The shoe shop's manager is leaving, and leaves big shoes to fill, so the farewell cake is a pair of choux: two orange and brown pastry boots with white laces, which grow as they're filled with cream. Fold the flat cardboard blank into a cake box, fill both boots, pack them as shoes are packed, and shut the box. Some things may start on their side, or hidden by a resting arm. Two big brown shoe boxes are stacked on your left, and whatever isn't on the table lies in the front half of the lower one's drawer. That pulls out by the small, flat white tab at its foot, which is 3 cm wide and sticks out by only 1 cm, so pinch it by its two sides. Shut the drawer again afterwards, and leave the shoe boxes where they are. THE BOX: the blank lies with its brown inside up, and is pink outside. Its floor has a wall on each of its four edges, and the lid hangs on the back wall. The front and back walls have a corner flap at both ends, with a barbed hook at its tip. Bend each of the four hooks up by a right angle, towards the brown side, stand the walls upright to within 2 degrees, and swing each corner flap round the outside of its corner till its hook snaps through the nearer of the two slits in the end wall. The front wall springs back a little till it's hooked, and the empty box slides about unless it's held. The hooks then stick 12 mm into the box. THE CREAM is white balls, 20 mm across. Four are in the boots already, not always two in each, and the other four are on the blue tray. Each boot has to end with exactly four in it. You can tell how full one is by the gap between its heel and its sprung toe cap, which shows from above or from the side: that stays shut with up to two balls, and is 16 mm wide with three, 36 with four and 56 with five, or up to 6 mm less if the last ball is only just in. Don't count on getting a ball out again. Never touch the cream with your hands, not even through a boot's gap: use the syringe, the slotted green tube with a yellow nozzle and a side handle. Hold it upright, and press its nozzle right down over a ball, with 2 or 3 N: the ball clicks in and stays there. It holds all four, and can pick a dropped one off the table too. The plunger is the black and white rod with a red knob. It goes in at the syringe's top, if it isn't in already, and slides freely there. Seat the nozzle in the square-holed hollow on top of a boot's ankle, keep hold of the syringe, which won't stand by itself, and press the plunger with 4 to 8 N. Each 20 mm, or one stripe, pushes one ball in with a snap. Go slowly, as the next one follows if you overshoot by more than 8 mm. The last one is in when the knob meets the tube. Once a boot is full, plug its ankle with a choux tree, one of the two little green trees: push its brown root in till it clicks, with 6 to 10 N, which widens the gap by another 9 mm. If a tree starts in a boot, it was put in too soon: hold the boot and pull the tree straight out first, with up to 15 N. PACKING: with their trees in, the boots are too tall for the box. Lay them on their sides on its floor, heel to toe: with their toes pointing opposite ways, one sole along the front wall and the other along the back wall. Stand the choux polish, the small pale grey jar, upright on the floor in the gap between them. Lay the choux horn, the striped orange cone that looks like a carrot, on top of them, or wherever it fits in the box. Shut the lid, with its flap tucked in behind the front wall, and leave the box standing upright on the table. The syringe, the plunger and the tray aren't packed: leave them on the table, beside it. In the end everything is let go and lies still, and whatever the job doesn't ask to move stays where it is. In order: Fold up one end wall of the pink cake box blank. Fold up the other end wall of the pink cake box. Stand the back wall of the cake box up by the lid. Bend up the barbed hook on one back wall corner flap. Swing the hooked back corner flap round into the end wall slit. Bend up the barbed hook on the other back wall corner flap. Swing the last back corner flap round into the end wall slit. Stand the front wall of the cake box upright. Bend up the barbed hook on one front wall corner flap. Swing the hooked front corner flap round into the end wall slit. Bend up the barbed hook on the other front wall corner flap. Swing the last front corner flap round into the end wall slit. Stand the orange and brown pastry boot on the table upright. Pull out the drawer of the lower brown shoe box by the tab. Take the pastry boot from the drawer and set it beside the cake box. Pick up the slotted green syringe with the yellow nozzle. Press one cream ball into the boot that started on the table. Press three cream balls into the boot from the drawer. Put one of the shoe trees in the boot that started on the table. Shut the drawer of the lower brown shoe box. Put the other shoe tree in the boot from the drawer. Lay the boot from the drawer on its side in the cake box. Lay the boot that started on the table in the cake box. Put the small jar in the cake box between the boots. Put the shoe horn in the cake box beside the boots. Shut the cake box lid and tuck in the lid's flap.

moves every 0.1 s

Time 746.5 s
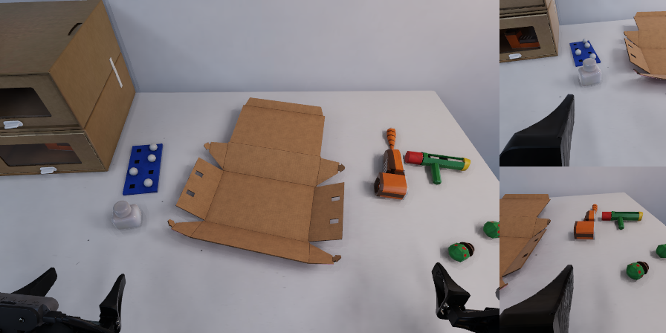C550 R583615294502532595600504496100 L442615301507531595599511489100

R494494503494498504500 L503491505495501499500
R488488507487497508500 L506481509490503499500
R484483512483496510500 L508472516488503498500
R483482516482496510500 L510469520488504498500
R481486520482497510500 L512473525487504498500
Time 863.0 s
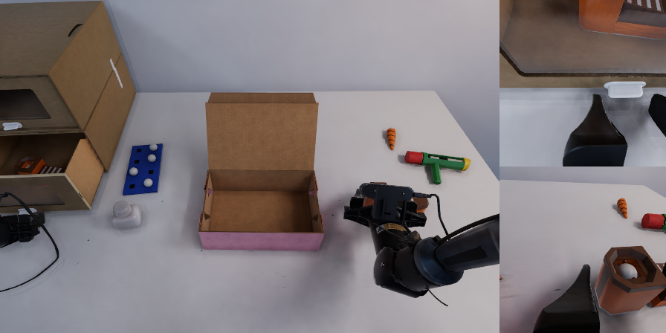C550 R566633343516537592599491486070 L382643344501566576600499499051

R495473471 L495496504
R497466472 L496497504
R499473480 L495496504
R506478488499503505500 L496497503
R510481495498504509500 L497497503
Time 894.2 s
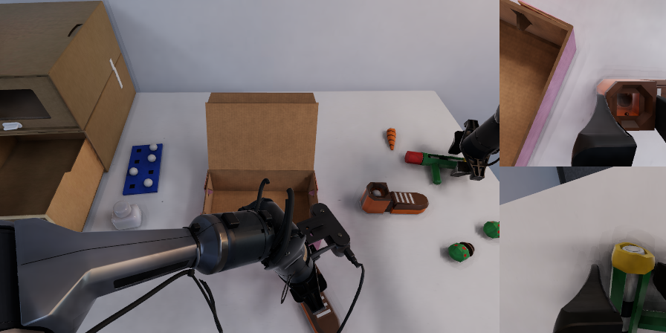C550 R624641374509594532482534408054 L530637299535593511533499406044

L500506501
L500506501
L499506501
L500506501
L500506501
L499506501
L499506501
L500506501
L500506501
L499506501
L499506501
R500500499500500500462 L499503501
R500500499500500500462 L499499501
R499485499500501501478 L499500501500500500517
R499467498501501501487 L499500501500500500517
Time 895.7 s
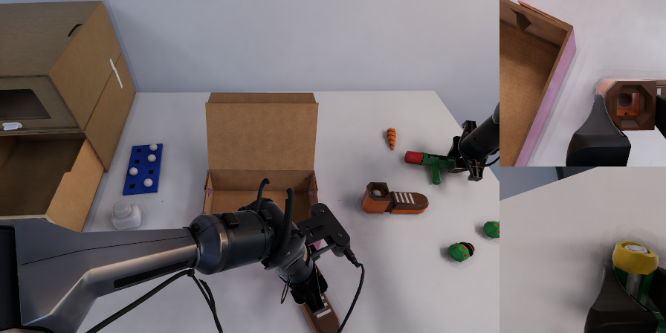C550 R624642374508595531482532407031 L530637299535593511533499406053

R485465494501501506487 L497491500500500501511
R473462493503501510487 L494482499
R467459494506502511490 L493475499
R463459494507502512490 L494464500
R462461493506502513490 L494459501
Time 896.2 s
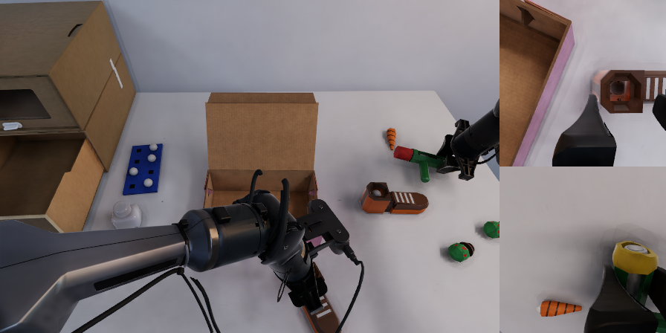C550 R611637370494595530475527407031 L527631298533594509533498406059

R461462492506502514490 L493458500
R473466495506501509490 L495468501
R473466495506501509490 L496471505501497497500
R469466494506501511490 L497471508501495496500
R463464492506501513490 L497468511501493495500
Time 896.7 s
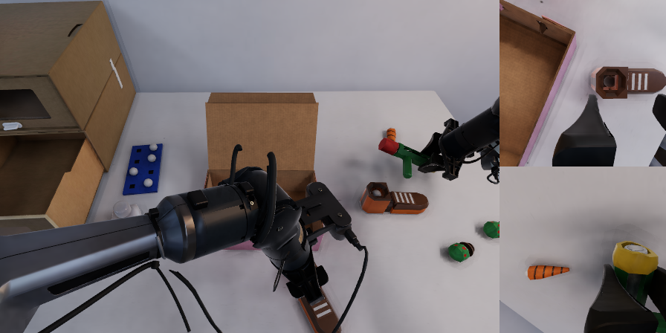C550 R598632367479592531467523409031 L526621298534593510534497406059

R472467495506501509490 L498473509501494495500
R471467494507500510490 L499478512500492494500
R468466493507501511490 L500481516500489492500
R463464492507501513490 L501480519500487490500
R472467496507501509490 L502481516501490492500
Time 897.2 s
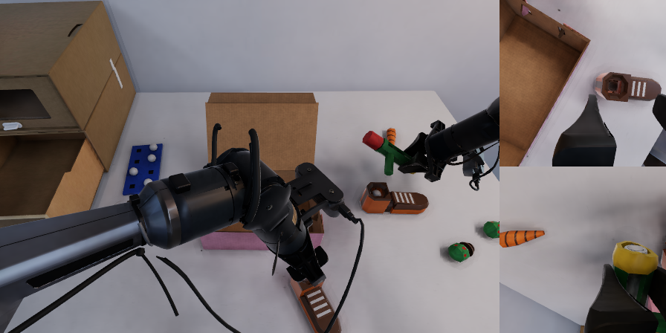C550 R584627363464587534461518410031 L526615303539591512544493411059

R472467496507500510490 L503480518501490491500
R468467494507501511490 L504479519501488490500
R462466492507501513490 L504478522501486489500
R472468495507500509490 L503480518501489491500
R472468496508501510490 L503479518501490490500
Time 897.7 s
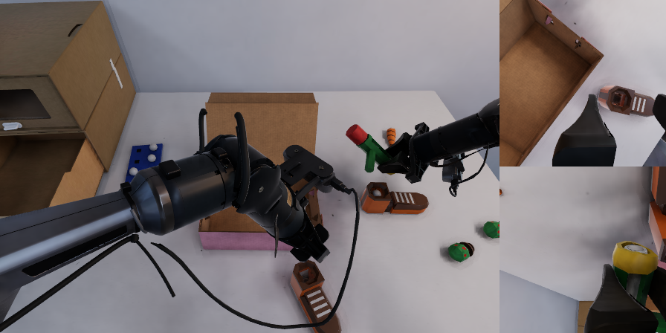C550 R571623359451580535456513411031 L527612309544588517555488418059

R469467495508501511490 L503478519501489490500
R463466493508502513490 L503476522502487488500
R473468496507501510490 L503478518502489491500
R473468496508501510490 L503479518502489491488
R469467495508502512490 L502478519501488490488
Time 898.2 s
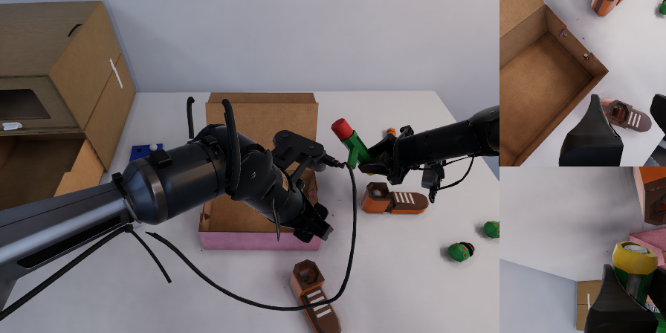C550 R558619356440571538453507412031 L528607315549584522565482426051

R462466492508502514490 L502477522501487489493
R472468495508501510490 L502479518502490491500
R473468496508501510490 L502479518502490491500
R470467495508502512490 L502479519502488490500
R463465493508502515490 L502477523501486489500
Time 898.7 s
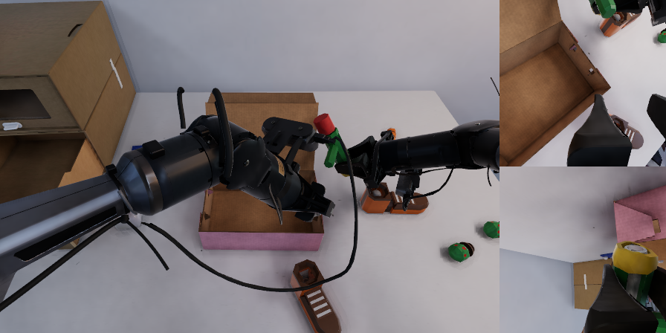C550 R544615353431560541450500414031 L529603322553580528572475436047

R472468495508502511490 L502480519502489491500
R486472499508501506490 L502477522501488490500
R498475502507501502490 L502476526501485488500
R502477502507501501490 L502475530501482487500
R502477502506500501490 L502478528500483487500
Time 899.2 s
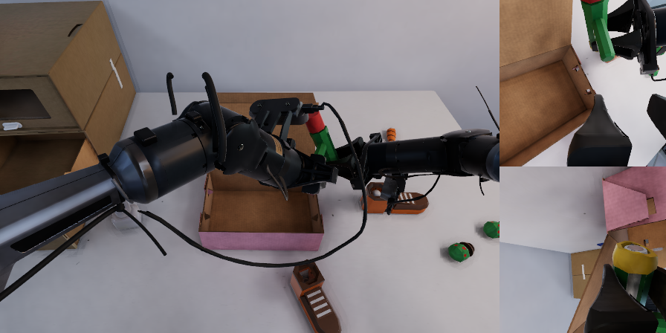C550 R539613352428555542449498414031 L530595331557573537579463451047

R501477501506500501490 L501482525500485489500
R501477501506500501490 L500486519502491493500
R501477501507500501490 L500487517502492495500
R501477501507500501490 L500487516502493495500
R501477501506500501490 L499487516502492495500
